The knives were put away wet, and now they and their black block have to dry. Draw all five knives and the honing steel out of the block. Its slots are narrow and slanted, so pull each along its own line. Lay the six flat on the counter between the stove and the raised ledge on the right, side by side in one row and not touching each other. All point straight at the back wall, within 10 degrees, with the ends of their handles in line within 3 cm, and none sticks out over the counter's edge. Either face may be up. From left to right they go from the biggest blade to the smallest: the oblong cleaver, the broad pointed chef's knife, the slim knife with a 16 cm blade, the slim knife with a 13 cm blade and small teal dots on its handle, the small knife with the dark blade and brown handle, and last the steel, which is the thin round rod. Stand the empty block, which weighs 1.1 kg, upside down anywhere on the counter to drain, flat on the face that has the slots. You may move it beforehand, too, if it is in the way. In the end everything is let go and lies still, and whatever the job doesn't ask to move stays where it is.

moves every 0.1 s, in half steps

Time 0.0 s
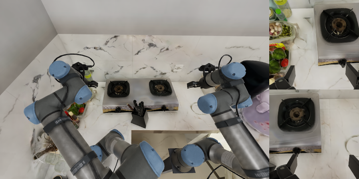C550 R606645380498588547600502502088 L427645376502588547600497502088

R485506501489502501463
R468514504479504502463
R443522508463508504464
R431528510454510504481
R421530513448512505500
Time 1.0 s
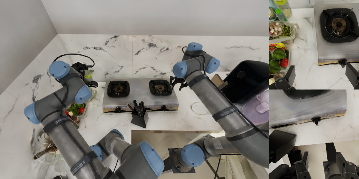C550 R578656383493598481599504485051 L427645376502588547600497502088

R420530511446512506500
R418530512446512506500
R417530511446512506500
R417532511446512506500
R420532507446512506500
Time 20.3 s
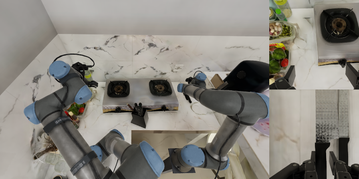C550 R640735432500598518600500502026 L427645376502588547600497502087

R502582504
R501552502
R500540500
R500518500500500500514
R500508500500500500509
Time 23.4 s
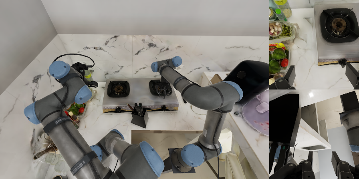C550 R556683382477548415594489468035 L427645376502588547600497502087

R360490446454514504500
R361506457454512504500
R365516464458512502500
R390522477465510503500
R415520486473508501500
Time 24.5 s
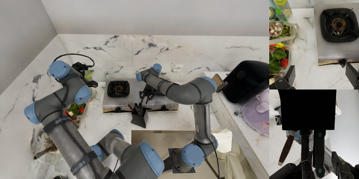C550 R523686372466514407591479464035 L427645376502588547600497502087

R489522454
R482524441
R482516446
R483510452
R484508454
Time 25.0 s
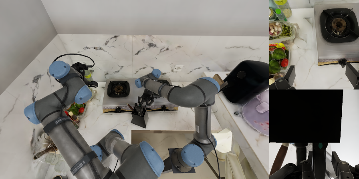C550 R519691361466514407591479464035 L427645376502588547600497502087

R488504474500500500465
R493500490500500500465
R496500502500500500466
R498500501499500498475
R498500501499500498475
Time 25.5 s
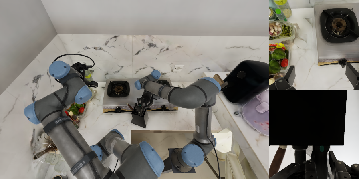C550 R518691358466514407591479464026 L427645376502588547600497502087

R498500501500500500475
hold
hold
hold
hold
R495474503
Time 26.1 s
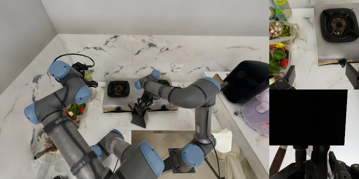C550 R518690358466514407591479464026 L427645376502588547600497502087

R489450506
R484420509
R483410507
R481402508
R481404508
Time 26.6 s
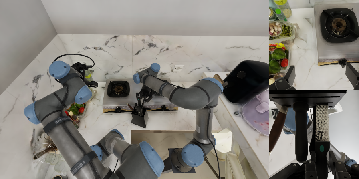C550 R514672360466514407591479464026 L427645376502588547600497502087

R481404508
R483404507
R485414506
R485424506
R492456502
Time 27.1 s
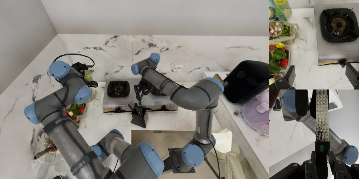C550 R511653362466514407591479464026 L427645376502588547600497502087

R496480500
hold
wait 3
R529500516506498499490
R559500534515494499490
R601504557524492498490
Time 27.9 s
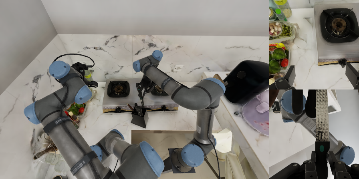C550 R517652366469519407592480465026 L427645376502588547600497502087

R620508567530490497490
R634514571533490498490
R635518570535490497490
R639526564536490499490
R640532561535490497490
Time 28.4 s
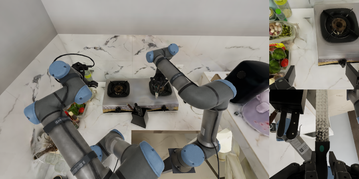C550 R544656380476541412594487468026 L427645376502588547600497502087

R640536557534490500490
R640536557533490498490
R641536556534490500490
R641538556535490497490
R641538556535490497490
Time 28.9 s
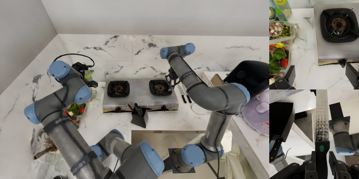C550 R579666395484566427596494474026 L427645376502588547600497502087

R641538556535490497490
R641538556533490498490
R640538554533490498490
R639538555533490498490
R639540555533490498490
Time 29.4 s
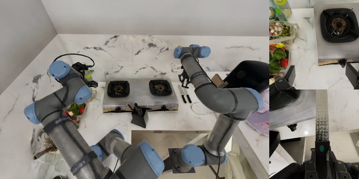C550 R611675408490584446598499481026 L427645376502588547600497502087

R637546556533490498490
R635552557535490497490
R628566556535490497490
R623574556537488496490
R614590555537488496490
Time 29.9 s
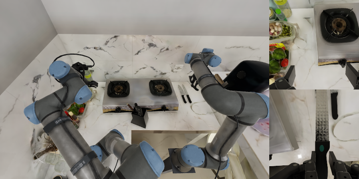C550 R641689421496596472599501489026 L427645376502588547600497502087

R608598553538488498490
R594610552538490498490
R586620549538488498490
R569630547535488497490
R560636545535488497490
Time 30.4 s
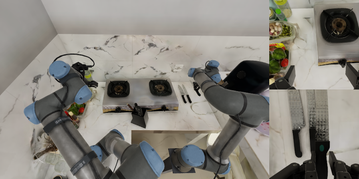C550 R659712432499600499600501498026 L427645376502588547600497502087

R541640535529492498490
R531640524522494499490
R517614511509496500490
R509590504
R504558498
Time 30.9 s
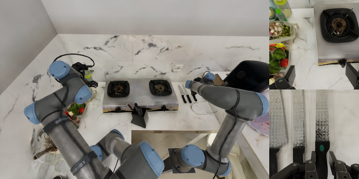C550 R666741438500599514600500503026 L427645376502588547600497502087

R503546496
R502522499500500500514
R502512499500502500509
R502502499500502500509
hold
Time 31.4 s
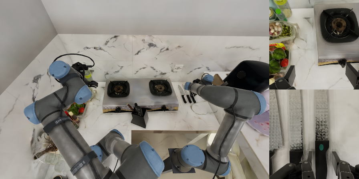C550 R666745438500599514600500502036 L427645376502588547600497502087

R501502497
R501502497
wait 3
R502470499
R500438500
R487394493494502501500
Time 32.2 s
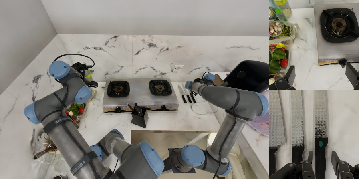C550 R666739437499599513600500502034 L427645376502588547600497502087

R474374485488504499500
R446368468478506501500
R429376457470508500500
R410388446463510504500
R403394446462512502500
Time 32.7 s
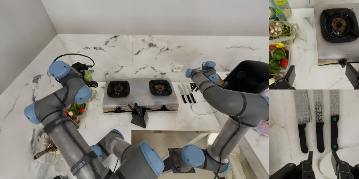C550 R654714429499600494600501497034 L427645376502588547600497502087

R393406444462512502500
R386414445462512502500
R377428444461512503500
R372436444462512502500
R366452445462512502500
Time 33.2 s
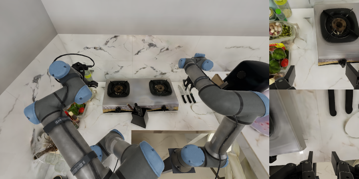C550 R627696415495593463599500487034 L427645376502588547600497502087

R363462444462512502500
R360472446463512504500
R358478447465512503500
R359482449465512503500
R359482449464510501500
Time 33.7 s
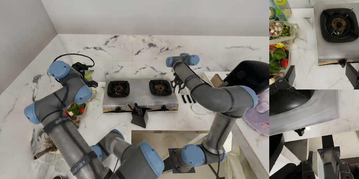C550 R596689403488578439597497477034 L427645376502588547600497502087

R358482447464510501500
R358482447464510501500
R358482447463512504500
R358484447463512504500
R356484448465512503500
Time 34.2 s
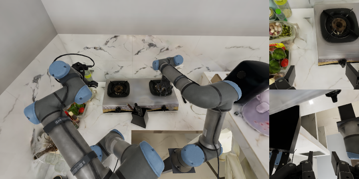C550 R560685389480554419595490470034 L427645376502588547600497502087

R357482450464510501500
R356490452462510502500
R355496455462512502500
R358510463465512503500
R362516467465512503500
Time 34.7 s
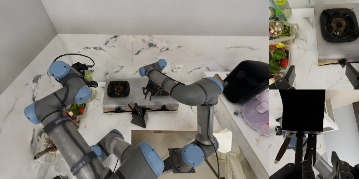C550 R527685378471528409592482465034 L427645376502588547600497502087

R389522480471508502500
R414520487478506501500
R457512496489502501500
R480504497
hold
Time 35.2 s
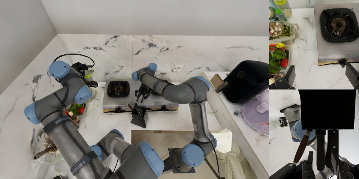C550 R514688376468516407591479465034 L427645376502588547600497502087

hold
R492510477
R488522452
R483524439
R483516443
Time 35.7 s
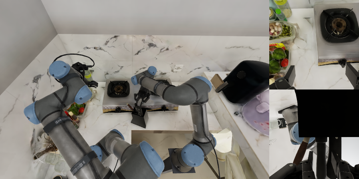C550 R512691368468516407591479465034 L427645376502588547600497502087

R482510450
R484506454
R490502473502500499466
R496500488502500499466
R500498500500500500467
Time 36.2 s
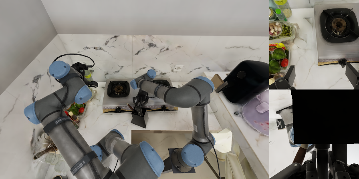C550 R509693362468517407591479464023 L427645376502588547600497502087

R501498497500500500478
R499498498500500500478
R500500500500500500478
hold
hold
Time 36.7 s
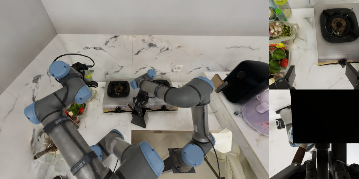C550 R509692361468517407591479465023 L427645376502588547600497502087

hold
hold
R495472503
R489442506
R484410509
R481400508
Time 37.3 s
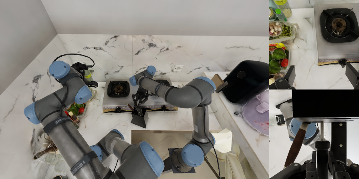C550 R508684363468517407591478465023 L427645376502588547600497502087

R479392507
R479392507
R479392507
R479394507
R480404506
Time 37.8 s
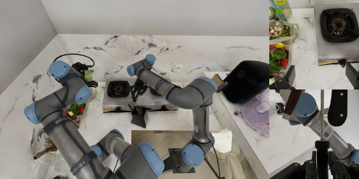C550 R502657365468517407591478465023 L427645376502588547600497502087

R482414505
R490452503
R494480501
R500502500
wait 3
R526496515506498499490
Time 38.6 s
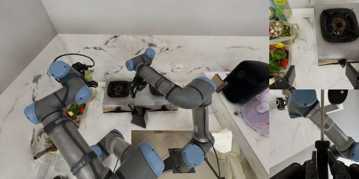C550 R501649366468517407591479465023 L427645376502588547600497502087

R556494531512494498490
R596492555522492495490
R617492562527488495490
R633500565529488496490
R637506560529486496490
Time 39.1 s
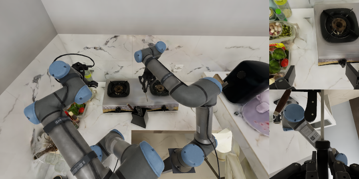C550 R524649378476535409593481469023 L427645376502588547600497502087

R640518554531488495490
R642524549531488495490
R641530542531488495490
R640534541529486496490
R642534540529486496490
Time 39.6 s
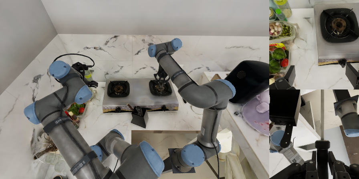C550 R557656389487557418595484474023 L427645376502588547600497502087

R642534540529488496490
R642534540528488494490
R640534541528488494490
R643536541528486494490
R643536541529488496490
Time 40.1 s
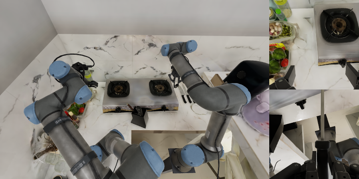C550 R589664399498574433597485481023 L427645376502588547600497502087

R642534540529488496490
R640534541529488496490
R640534541530486493490
R642536540530486493490
R640540541531488495490
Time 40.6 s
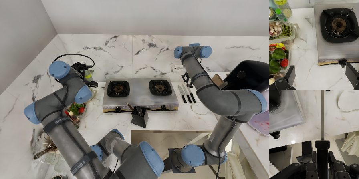C550 R621673408508588453598484487023 L427645376502588547600497502087

R638544541529488496490
R632554543531486495490
R629562542530486493490
R622574541531486495490
R619580543531486495490
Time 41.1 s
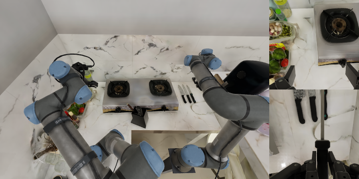C550 R651687419516596477598483494023 L427645376502588547600497502087

R609592541531486495490
R602598543533486494490
R592612539530486493490
R585616540530486493490
R574624537528488494490
